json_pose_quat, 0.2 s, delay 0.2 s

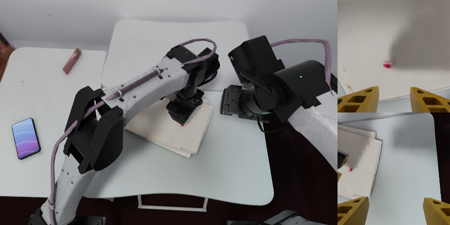R 286 -180 222, 41 -6 -91, -14 -99 0, 56. L 338 -47 80, 3 -3 -100, 83 -56 4, 31. Camera -1 -7 713, 48 1 -88, 3 -100 0
{"right": {"position": [0.286, -0.180, 0.222], "rotation": [0.013, 0.974, -0.070, 0.213], "gripper": 0.056}, "left": {"position": [0.338, -0.047, 0.080], "rotation": [0.020, 0.884, 0.468, 0.005], "gripper": 0.031}}

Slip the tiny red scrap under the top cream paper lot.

{"right": {"rotation": [0.013, 0.974, -0.069, 0.213], "gripper": 0.055}, "left": {"position": [0.334, -0.043, 0.055], "rotation": [0.005, 0.884, 0.468, -0.002], "gripper": 0.032}}
